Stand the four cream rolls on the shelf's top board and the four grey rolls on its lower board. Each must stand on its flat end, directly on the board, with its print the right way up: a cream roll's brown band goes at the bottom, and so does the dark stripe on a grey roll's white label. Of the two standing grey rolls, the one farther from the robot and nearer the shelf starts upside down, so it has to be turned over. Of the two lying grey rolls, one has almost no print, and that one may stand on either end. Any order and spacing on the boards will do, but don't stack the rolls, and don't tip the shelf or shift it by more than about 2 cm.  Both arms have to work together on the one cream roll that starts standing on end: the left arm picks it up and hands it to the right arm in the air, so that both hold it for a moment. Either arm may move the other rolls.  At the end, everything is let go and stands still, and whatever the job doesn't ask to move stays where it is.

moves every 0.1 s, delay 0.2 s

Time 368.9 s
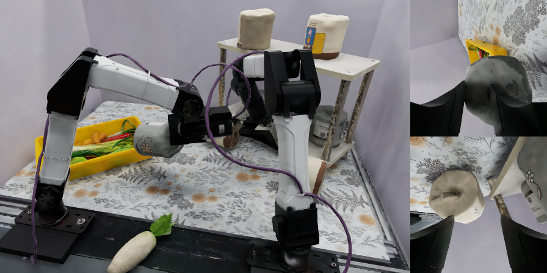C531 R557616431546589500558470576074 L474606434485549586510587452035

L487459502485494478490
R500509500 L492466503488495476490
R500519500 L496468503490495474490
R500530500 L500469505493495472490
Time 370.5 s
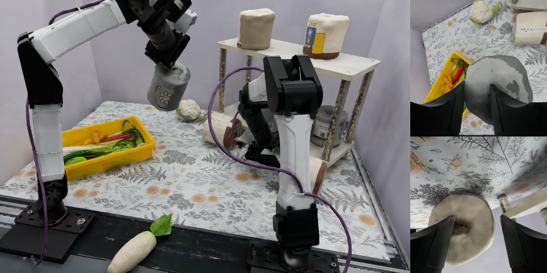C531 R563635427546589497557473577074 L472564453512556582585537463034

R511493501505499501500 L566489550508495462490
R508490502505499501460 L570496553508495463490
R506490503505499501460 L572500555508496463490
R504490504504499501460 L571506553508497465490
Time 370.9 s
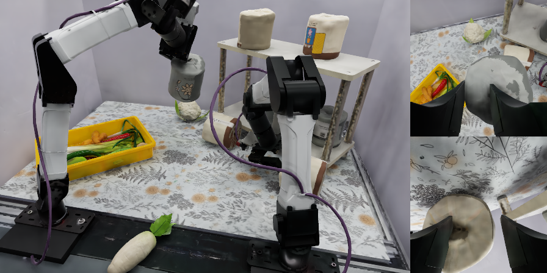C531 R566637426546589498557472577068 L483564465514548586595518474034

R503491503503500501460 L569510551508498468490
R503492502503500501461 L561510542507499471490
R503492502503500501462 L556507536507500474490
R502493502503500501462 L548503530507501476490
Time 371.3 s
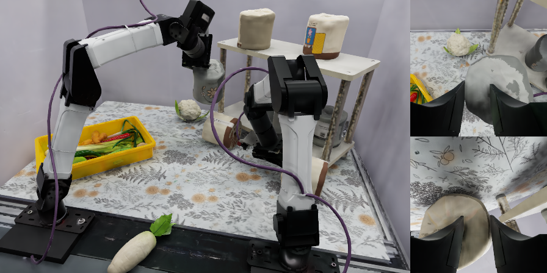C531 R567636426546589499557472577039 L497575480515543589598502483034

R501494502 L543500528507502478490
R498488501 L540502527506502479490
R495483499 L539506527505502480490
R493472499 L538508526505502482490
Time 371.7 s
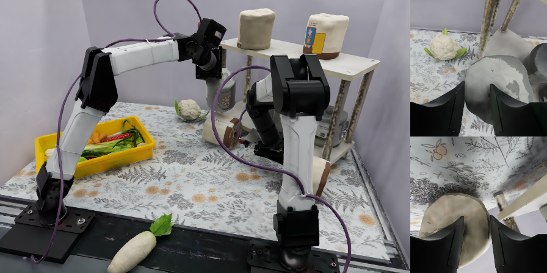C531 R568634427546589500557470576038 L506585487515542590599495486034

R491462498 L537509523504503483490
R491457498 L534506521504504484490
R491457498 L532505519504504485490
R491470496 L530509517503505487490
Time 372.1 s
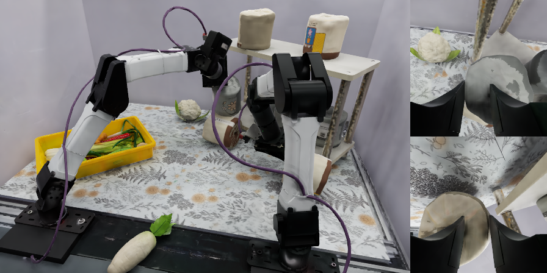C531 R567629427545589501557470576037 L511593493514540590599490489034

R492481495 L528513517502505489490
R494490495 L525514516501505490490
R494492497 L522514516500506492490
R494492499 L520515515500506493490
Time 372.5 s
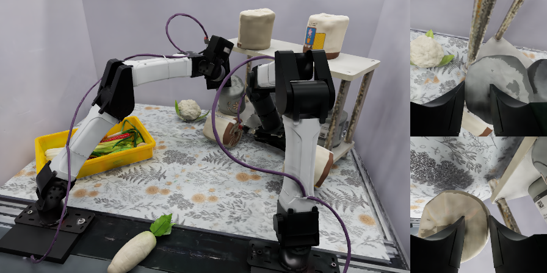C531 R567622427545589502557470577036 L515596498515537592598485490034

R494492500 L518517516500506493490
R495493501 L516518515500505494490
R497496501 L514518515500505495490
L513515512500505496490
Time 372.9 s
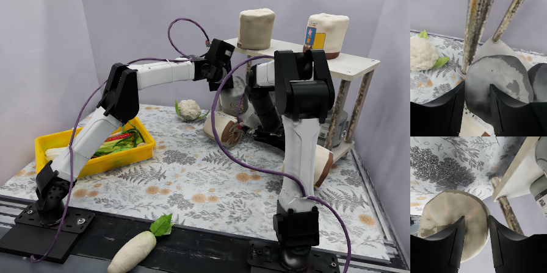C531 R565620426545589501557470577036 L517598501517536592598482489034

L511512509500505497490
L511509507500506497490
L511506506500505497490
L511506505500505497490
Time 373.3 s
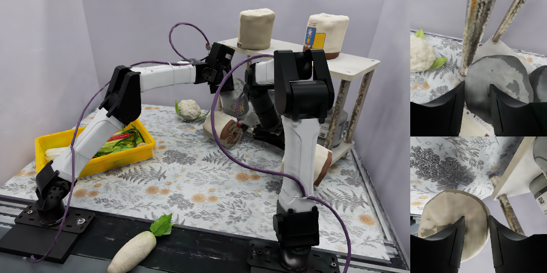C531 R565619426545589501557470576035 L518601503517536592598481489034

L511506505500505497490
L510505504500505497490
L509503502500505498490
L507497500501504498490
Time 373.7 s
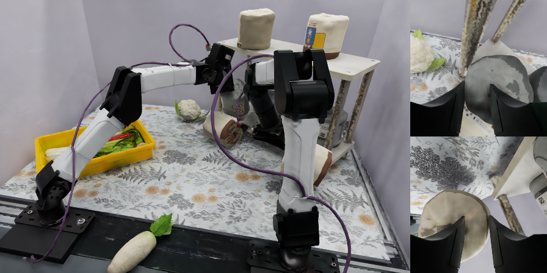C531 R565619426545589501558470576035 L518602504518536592597480489034

L506493499501502498490
L506493499501501498490
L504493499
L502494498
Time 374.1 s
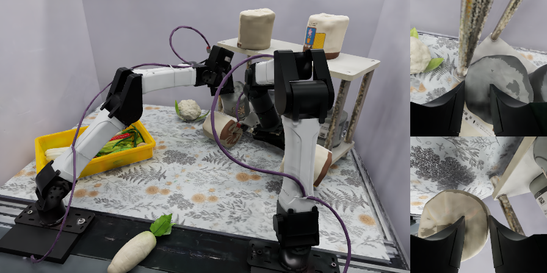C531 R565619426545589501558470576035 L520605504521537590597480486034

L500494498
L500495498
L499495499
L499495500
L498495500
L499495500
L499495500
L499495500
L498495500
L499495500
L499496500
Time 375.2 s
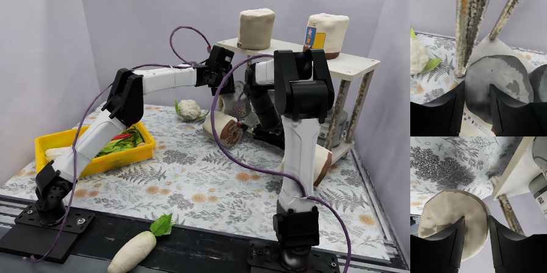C531 R565619426545589501557470576035 L520604505522537590597479485034

L499496500
L499496500
L500496500
L500496500
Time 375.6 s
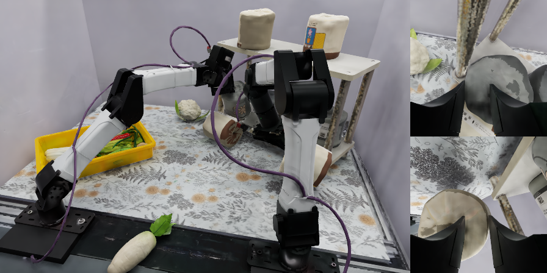C531 R565619426545589501557470576035 L520604505521537590597479486034

L500496500
L500497500
L500497500
L500497500
L500497500
L500497500
L500497500
L500497500
R499492499502502502490 L500497500501500499529
R497484497504504503490 L500496500501500499529
R493475495509508506490 L500496500501501499527
R490470491513512509490 L499498499
R486464489518514512490 L499505498
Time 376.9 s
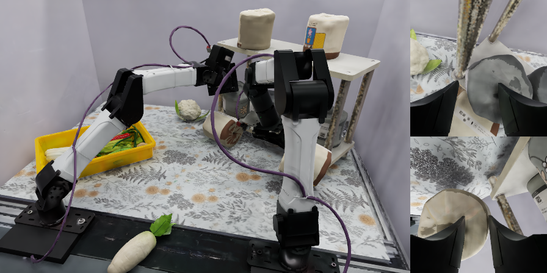C531 R565618427545589502558469575035 L520603505522535591596478486060

R483460490521516515490 L500513497498501504500
R500500500500500500490 L500500500500500500500
R500500500500500500490 L500500500
R502510499496498498490
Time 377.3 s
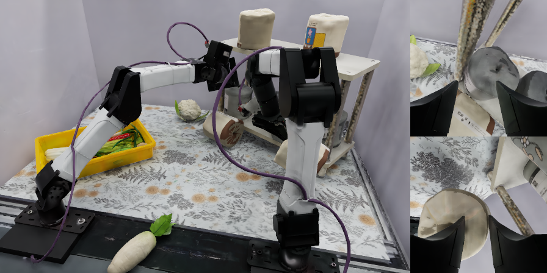C531 R562610426540591511567462564035 L520599505522533592596475485061

R500503496
R500499496
R500499495
R501499495
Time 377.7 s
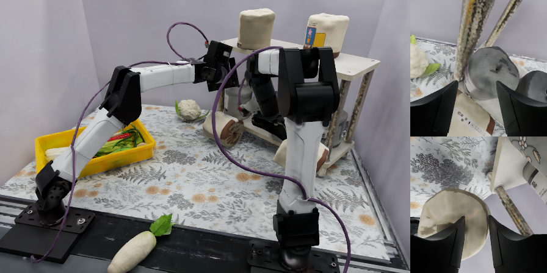C531 R563611427541591509567463565035 L520598505522533592596475485061

R501499495
R501499495
R501499496
R500498497
R500498499
hold
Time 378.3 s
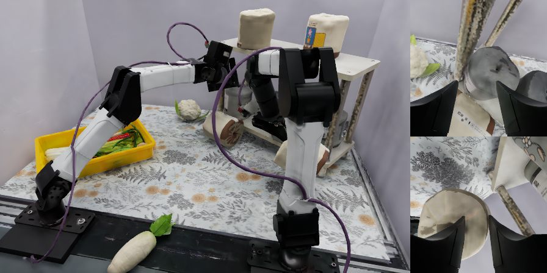C531 R563611426541591509566463565035 L520599505522533592596475485061

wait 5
R499494500501502502490
R497486500504504503490
R494477500509508507490 L500499499
R492468501514512510490
R489460501519515513490 L500498499
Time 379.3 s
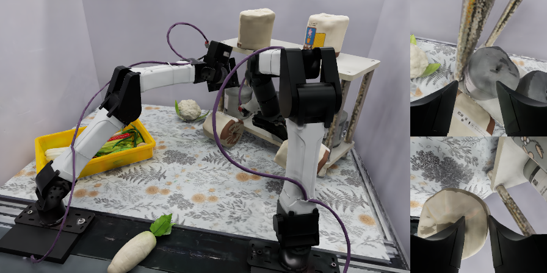C531 R563611426541591510566463565035 L520599505522533592596475485061

R487457500522517515490 L500497499
R486459500522517516490 L500496498502500500500
R486460500522517517490 L500495497503500501500
R486460503523517518490 L500494497504500501500
